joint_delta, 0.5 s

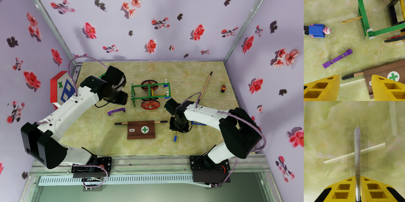R joints 41 90 47 -49 -2 55, 177 -152 26, -4 1 -100, -28 -96 1, 5. L joints -31 83 76 -62 -5 -15, 291 157 191, 35 -10 -93, -24 -97 2, 40. Camera -106 -5 847, 50 -1 -86, -1 -100 0

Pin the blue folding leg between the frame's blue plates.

R347537690308312619495 L244555545571501548501
